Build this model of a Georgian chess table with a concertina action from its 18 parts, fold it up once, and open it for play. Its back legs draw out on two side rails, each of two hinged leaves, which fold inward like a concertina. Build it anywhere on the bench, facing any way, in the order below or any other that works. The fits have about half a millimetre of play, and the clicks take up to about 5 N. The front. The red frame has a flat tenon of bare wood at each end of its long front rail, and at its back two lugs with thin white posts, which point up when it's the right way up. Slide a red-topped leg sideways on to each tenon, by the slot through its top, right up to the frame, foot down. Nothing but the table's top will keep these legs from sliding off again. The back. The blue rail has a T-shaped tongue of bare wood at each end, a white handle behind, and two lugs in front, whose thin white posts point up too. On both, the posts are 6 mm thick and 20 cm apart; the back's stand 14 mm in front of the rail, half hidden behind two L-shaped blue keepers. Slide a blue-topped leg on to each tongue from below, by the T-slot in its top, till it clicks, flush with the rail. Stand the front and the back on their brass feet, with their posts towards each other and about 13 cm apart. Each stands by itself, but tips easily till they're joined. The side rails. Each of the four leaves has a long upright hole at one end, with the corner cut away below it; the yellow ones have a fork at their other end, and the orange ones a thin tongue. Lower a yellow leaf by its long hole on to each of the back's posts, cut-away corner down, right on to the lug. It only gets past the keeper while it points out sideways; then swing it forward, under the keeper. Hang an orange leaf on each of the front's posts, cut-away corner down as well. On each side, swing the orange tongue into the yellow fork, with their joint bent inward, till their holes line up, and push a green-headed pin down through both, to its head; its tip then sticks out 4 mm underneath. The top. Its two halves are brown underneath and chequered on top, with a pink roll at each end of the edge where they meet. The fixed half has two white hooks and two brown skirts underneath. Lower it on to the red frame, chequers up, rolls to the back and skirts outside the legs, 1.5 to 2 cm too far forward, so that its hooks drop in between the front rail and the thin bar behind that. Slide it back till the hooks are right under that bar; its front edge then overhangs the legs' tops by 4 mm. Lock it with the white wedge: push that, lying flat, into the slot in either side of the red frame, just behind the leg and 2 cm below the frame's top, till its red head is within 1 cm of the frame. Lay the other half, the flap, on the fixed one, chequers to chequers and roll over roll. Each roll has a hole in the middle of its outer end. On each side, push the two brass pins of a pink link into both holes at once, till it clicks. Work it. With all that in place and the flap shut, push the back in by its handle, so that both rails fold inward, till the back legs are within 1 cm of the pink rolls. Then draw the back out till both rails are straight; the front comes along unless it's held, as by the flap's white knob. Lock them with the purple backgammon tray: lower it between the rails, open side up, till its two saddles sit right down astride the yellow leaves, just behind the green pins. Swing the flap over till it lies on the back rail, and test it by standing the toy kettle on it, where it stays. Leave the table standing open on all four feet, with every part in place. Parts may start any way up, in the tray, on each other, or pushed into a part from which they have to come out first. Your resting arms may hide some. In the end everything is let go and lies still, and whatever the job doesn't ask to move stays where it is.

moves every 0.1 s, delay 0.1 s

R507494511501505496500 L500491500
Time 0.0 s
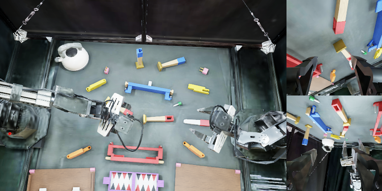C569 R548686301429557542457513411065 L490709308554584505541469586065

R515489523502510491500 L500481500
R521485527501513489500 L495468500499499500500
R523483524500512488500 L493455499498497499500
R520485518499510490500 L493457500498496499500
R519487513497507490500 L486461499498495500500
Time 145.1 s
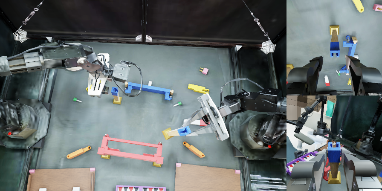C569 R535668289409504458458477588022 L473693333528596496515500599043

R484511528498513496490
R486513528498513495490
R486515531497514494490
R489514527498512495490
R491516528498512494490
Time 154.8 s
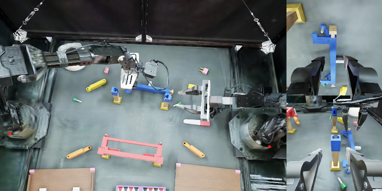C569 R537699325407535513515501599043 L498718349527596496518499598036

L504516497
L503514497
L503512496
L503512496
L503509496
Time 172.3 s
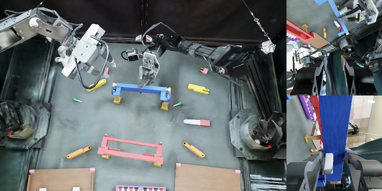C569 R502688328460502409487401503036 L482644326565573480553475581027

R499498497502499502490
R499496497502499502490
R499496497502499502490
R500496497502498502490
R500496497502498502490
R500495498
R500496499
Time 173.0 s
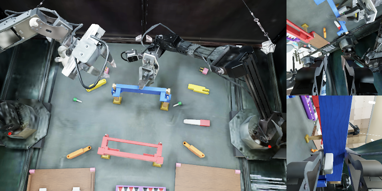C569 R502689328460503408488401502036 L482644326565573480553475581027

R500496500
R500497499
R500498499
R500498500
hold
R500498500
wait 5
R501502500
R502505501
R501506501499501500490
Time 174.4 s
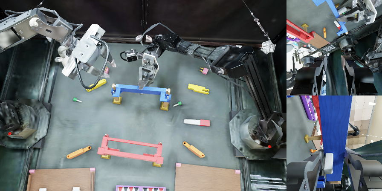C569 R502688327461503408489401501036 L482644326565573480553475581027

R500507501
R499509501
R498509501
R497511502
R497513501
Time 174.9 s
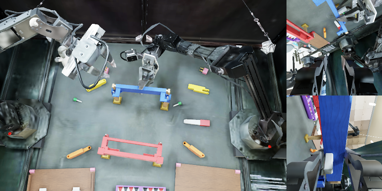C569 R502688328461503408490400501036 L482644326565573480553475581027

R497514501
R498514500
R499514500
R500515500
R500515501
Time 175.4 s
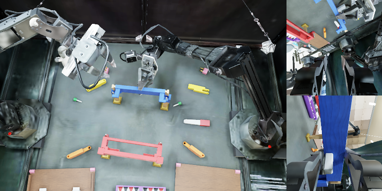C569 R501691328461503408491400501036 L482644326565573480553475581027

R500515500
R500513500
R500512500
R500510501
R500510501
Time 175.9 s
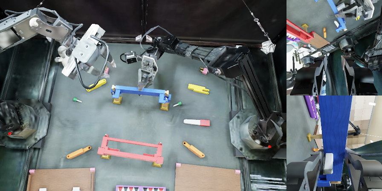C569 R501693328461503408491400501036 L482644326565573480553475581027

R500509501
R500510501
R500507500
R500504500
R501503500
R501503500
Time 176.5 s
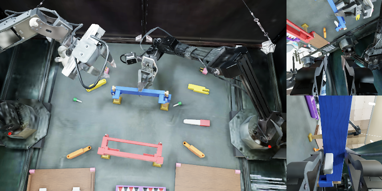C569 R501694328461502408490400502036 L482644326565573480553475581027

R501503500
R501502500
R501502500
R501502500
R501502500
R501502500
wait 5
R499499500
R498498500
R498500500501500501490
R498501501
R500504501501500502490
R502505501501499503490
R503505501500499503490
R504504501500499503490
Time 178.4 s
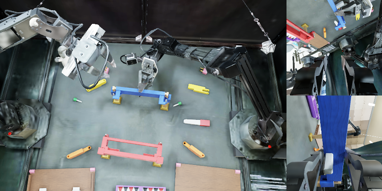C569 R501696328461501408493400501036 L482644326565573480553475581027

R503504500501499504490
R502504500501500504490
R501503500500500504490
R501502501500500504490
R500501500500500504490
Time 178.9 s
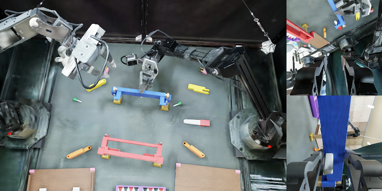C569 R502697328461500408497400501036 L482644326565573480553475581027

R501501500501499503490
R500500500501499503490
hold
hold
R500501501501500503490
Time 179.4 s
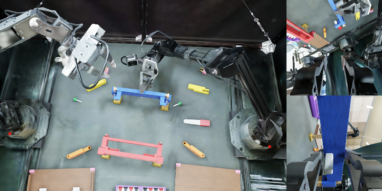C569 R502698328461499408498400502036 L482644326565573480553475581027

R500505501
R499505501
R498503501
R497503500
R497503501
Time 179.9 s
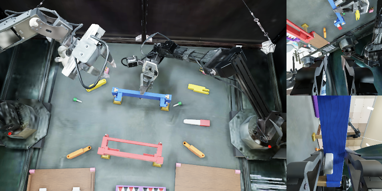C569 R502702327461500408499400500036 L482644326565573480553475581027

R499502501
R501503501
R497502501
R494502501
R495504501
R497507500
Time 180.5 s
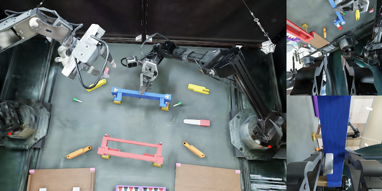C569 R502702328461499408500400501036 L482644326565573480553475581027

R499509500
R500511500
R500510500
R499510500
R500510500
R500510500
R499507500
R499504500
R499502500
R499500500
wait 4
R500501500501501500522 L500512506498495502509
R500501500501501500522 L499520511497491504509
R500500500501501499520 L498523512497490505505
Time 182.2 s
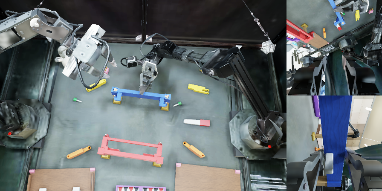C569 R502703328461499408501400500045 L482645326565573481551476583033

R500495503 L498523512497491506500
R502494506 L498521510497493505500
R502494508 L498519509497493504500
R503494510 L498517508498494504500
R502495509 L498514506498495504500
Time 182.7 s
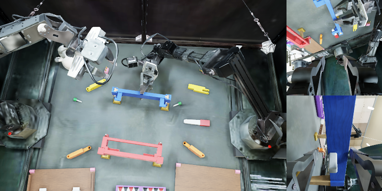C569 R502704328461500408499400500057 L481652330563576485542482589035

R501496509 L498513505498496503500
R500496508 L499513505498496503500
R501496507 L499513506498496503500
R501497507 L498512506499496503500
R500497506 L499509504499497502500
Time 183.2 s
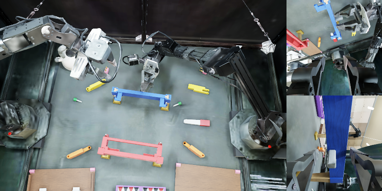C569 R503703331461500408499400500057 L481656332561578487538485591035

R499496504 L499507503
R499496503 L499505502
R499496503 L499505502
R500496503 L499504502
R499497503 L499504502
R499497502 L499504501
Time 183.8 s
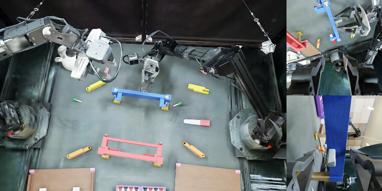C569 R503703331461500408500400500057 L481657332561578488536486592035

R499498501 L500503500
hold
hold
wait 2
R506499514 L498510504499496502500
R512499528501499500500 L496520509497492505500
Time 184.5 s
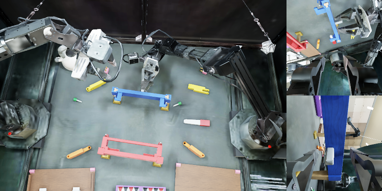C569 R503702332461500408500400500057 L480658333560579488535487593035

R515499534 L495524511497491506500
R517487521506497499500 L492528513497489506500
R517474504511494497500 L491531514497487506500
R514467494512492497500 L491529513497488506500
R514464486513492497500 L490529512498488506500
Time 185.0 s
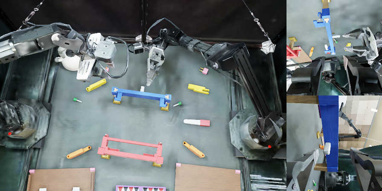C569 R510698342464507407498400493057 L478669337555583493521494598035

R515467480513492496500 L488529511498488506500
R515466475514492496500 L488530512498488506500
R517467473515493495500 L486531512498488507500
R519469472515493495500 L485532512497487507500
R520471474514494496500 L485531510498487506500
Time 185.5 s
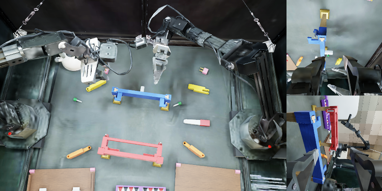C569 R517684335475527407493404473057 L473682342547588500502499600035

R522473474514494496500 L483531510498487506500
R524475473515494496500 L481532509499487506500
R524477475515495496500 L481531508499488506500
R527479475515495496500 L479531508499488506500
R529481475516496496500 L478532507499487506500
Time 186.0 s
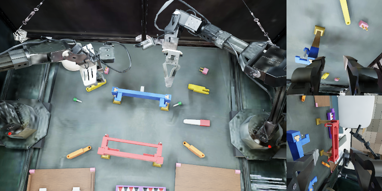C569 R526672325483548414491412453057 L466696346539592506481502598035

R529482477515496496500 L478531506499487506500
R530485478515496496500 L477532505499488506500
R532487479515497496500 L475533504499488507500
R532489480515497497500 L475532503499488506500
R534491481515498497500 L481533503500491505500
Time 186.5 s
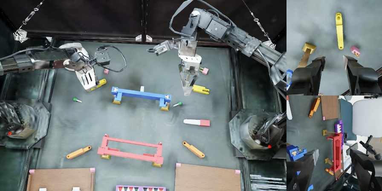C569 R539663317489567427489426433057 L456710348529595510460502592035

R535493481516498497500 L487534503500493504500
R534495483515498497500 L490532503500495503500
R534497485515499497500 L495525502
R537499487515500497500 L499519503
R534501488514500497500 L500515502
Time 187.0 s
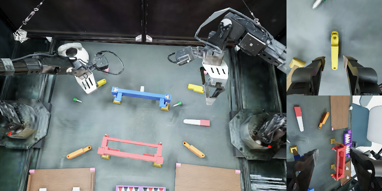C569 R554657310492583445489444418057 L452723349524596512452501588035

R535503490515500497500 L500511502
R533505492514500497500 L499508501
R530505494513500497500 L499506501
R521507496509501497500 L499505500
R517508497507501498500 L498504500
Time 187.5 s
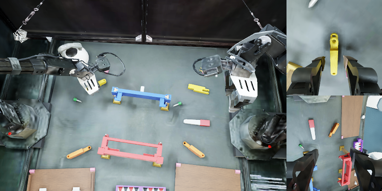C569 R569655306492593464488464408057 L453727350523596512451501587035

R514508499506501498500 L498504500
R512508500505500497500 L499503500
R510508500504500497500 L499503500
R508508500503500497500 L498503500
R507508500503500497500 L499502500
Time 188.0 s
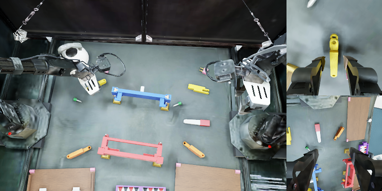C569 R575656305491596473486472405057 L453728350523596512451501587035

R507508500503500497500 L499502500
R507508500503500497500 L499502500
R504508501502500498500 L498502500
R501508501
R499508502
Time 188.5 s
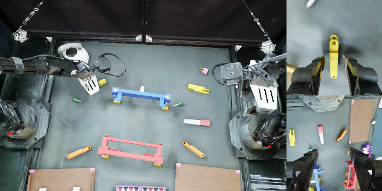C569 R579656304490597478486477404057 L453729350523596512451501587035

R498507502499500497500 L498501500500501501464
R498507502499500497500 L498501499500501501464
R498507502499500497500 L498500500500501500478
R498506502499500497500 L499500499500501500487
R498504501 L499500500500500500487
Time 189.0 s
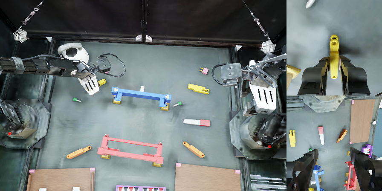C569 R579657304491597478485477404057 L453729350523596512452500588014

R499503500 L499499500500500500487
hold
hold
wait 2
L500491500
L500483500
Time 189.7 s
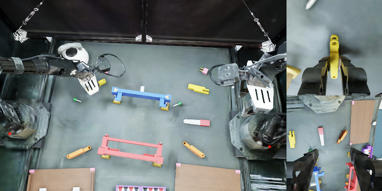C569 R579658305493597478485477404057 L453729350523597512452501588014

L504467500502501498490
L509454501504503495490
L516443498507507491490
L519438493508511489490
L524442486507517491490
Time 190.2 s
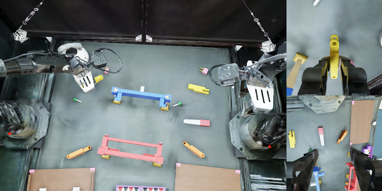C569 R579658305493597478485477404057 L453714349527595514456499590014

L526448482505520494490
L527455479503521497490
L526459477502521498490
L524464476502521500490
L522467475501521500490
